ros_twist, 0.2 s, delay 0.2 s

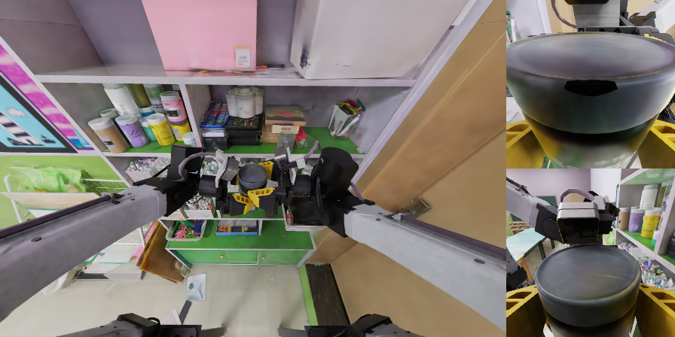R 287 1 341, 8 100 0, 100 -8 -2, 72. L 287 9 307, 0 -99 -15, -100 0 3, 71. Camera 42 7 610, 74 0 -67, 0 -100 1

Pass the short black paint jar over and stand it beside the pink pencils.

right_twist: {linear: {x: 0.009, y: 0.001, z: 0.000}, angular: {x: 0.00, y: 0.06, z: -0.04}}
right_gripper: {position: 0.058}
left_twist: {linear: {x: -0.001, y: 0.002, z: 0.003}, angular: {x: -0.01, y: 0.01, z: 0.02}}
left_gripper: {position: 0.092}
